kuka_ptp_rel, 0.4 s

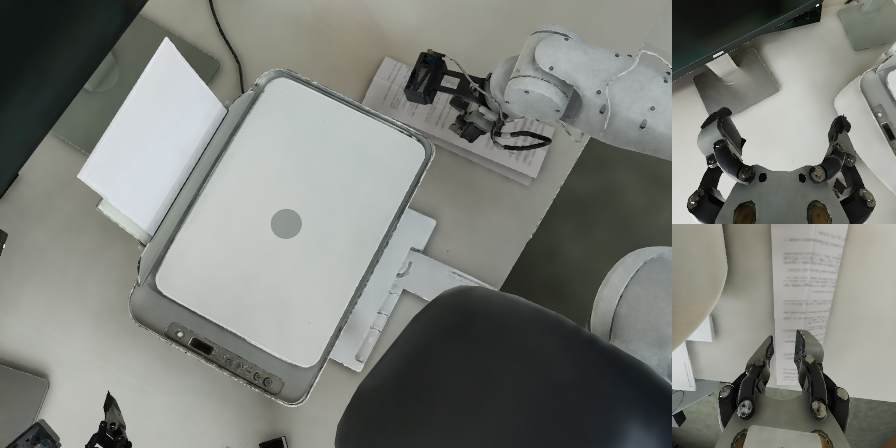R joints -118 -24 112 -110 -26 -5 63, 331 -445 75, 33 9 -94, 27 -96 0, 29. L joints 89 -59 -82 -127 62 15 -57, 451 240 188, 80 -14 -59, -16 -99 2, 120. Camera 179 47 1257, 16 -20 -97, -78 -62 0

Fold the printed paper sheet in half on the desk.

R: PTP_REL {A1 -0.85, A2 -0.29, A3 4.03, A4 -0.90, A5 1.22, A6 -0.97, A7 2.92}
R: GRIP(33.6)
